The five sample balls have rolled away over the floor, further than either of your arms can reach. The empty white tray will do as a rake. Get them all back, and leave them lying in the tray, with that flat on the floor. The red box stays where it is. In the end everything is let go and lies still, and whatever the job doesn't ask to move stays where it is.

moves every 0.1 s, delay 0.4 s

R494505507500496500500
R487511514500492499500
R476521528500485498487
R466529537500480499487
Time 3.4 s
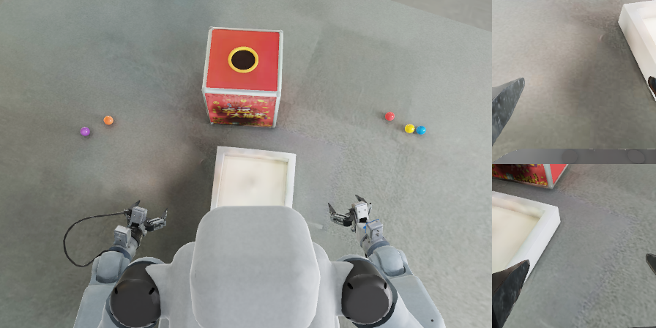C570 R580816330477558578596502527102e607722198 L414817328522560577596498474101e400729191

R465529543501478498481
R465530543500478497488
R464528544499478497484
R464526545499478496489
R465523545498478496485
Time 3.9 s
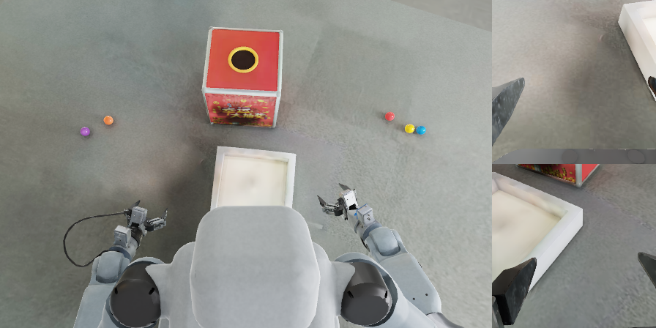C570 R567827344456558568584500554086e612733218 L414817328522560577596498474101e400729191

R465521545497478495490
R466518545497478494490
R465516544497478494494
R468513541497480494500
R470511538496481493500
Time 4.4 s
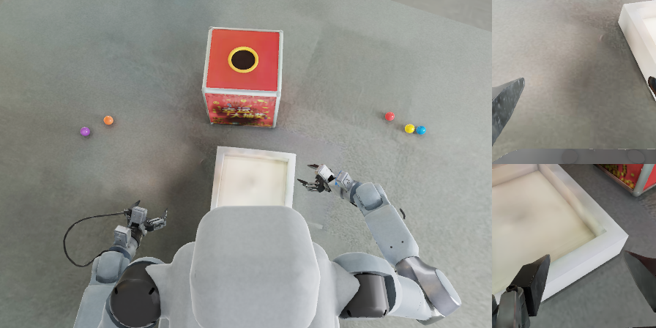C570 R549839363438563546558498581066e610749249 L414817328522560577596498474101e400729191

R477509531497485493500
R481505526498488495500
R491506515498492496500
R495504511498496497500
R501503504
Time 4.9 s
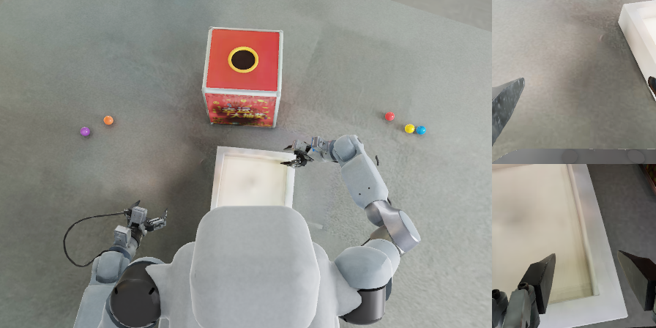C570 R531846382433572516523500597058e595755286 L414817328522560577596498474101e400729191

hold
R502501499
hold
hold
hold
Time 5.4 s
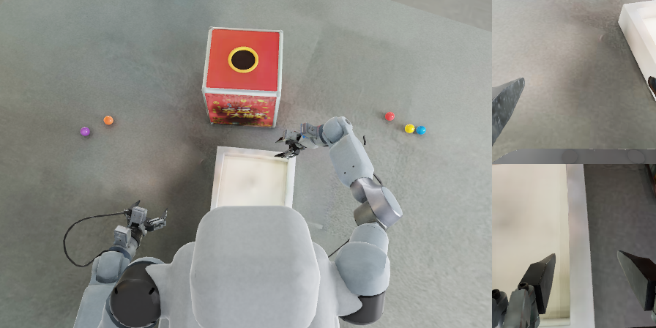C570 R526848389435576507513502599058e585752301 L414817328522560577596498474101e400729191

R499507500
R497514500
R494524500
R493531501
R495530500
R497525500
R500517501
R500510500
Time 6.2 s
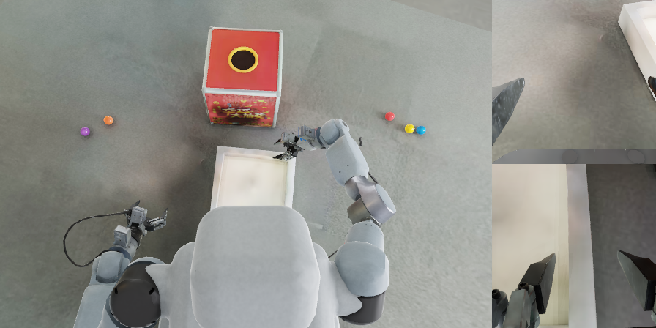C570 R524854389435575507512501599058e580752304 L414817328522560577596498474101e400729191

R502504501500501499460e497499502
R502502501500501500460
R500500501501500500460
R500500501500500500472
R499500501500500500481
